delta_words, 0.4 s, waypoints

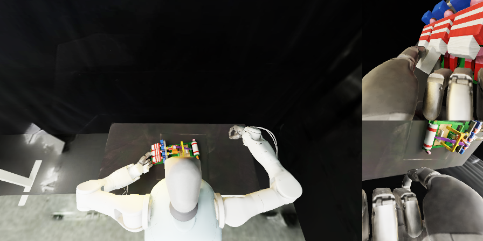R 354 1119 588, -44 90 -2, -38 -21 -90, 0, tips -29 -94 192, -28 -96 194, -18 -76 102, 2 -77 94, 20 -85 82. L -215 1299 523, 64 2 77, -2 100 -1, 24, tips -46 83 195, -45 116 196, -20 77 100, 0 79 94, 18 86 83. Camera 1366, 1 84 54, 100 -1 0

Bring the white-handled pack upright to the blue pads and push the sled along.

R right 0 tipaway 0t500500500i500500500r500500500 L right 10 away 2 tipaway 0 close 24m500500500r500500500l500500500
